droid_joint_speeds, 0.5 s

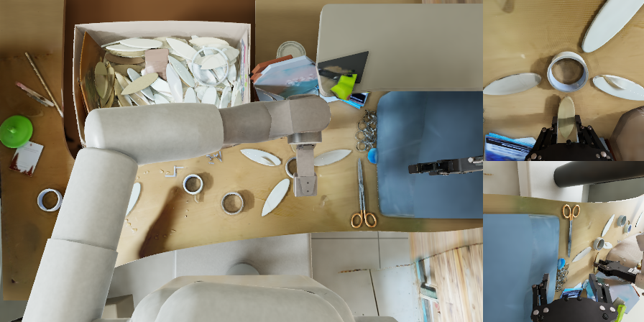R joints 92 94 -112 -92 -106 -68 -49, 285 -387 126, 1 58 -81, -4 81 58, 68. L joints -81 -10 113 -66 12 -6 -63, 392 -130 25, 15 -4 -99, -5 100 -5, 28. Camera 152 1 988, 17 0 -98, 0 -100 0

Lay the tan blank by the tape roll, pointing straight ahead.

[0.00, 0.00, 0.00, 0.00, 0.00, 0.00, 0.00, 0.00, 0.05, 0.00, -0.03, 0.02, 0.05, -0.01, -0.02, 0.38]
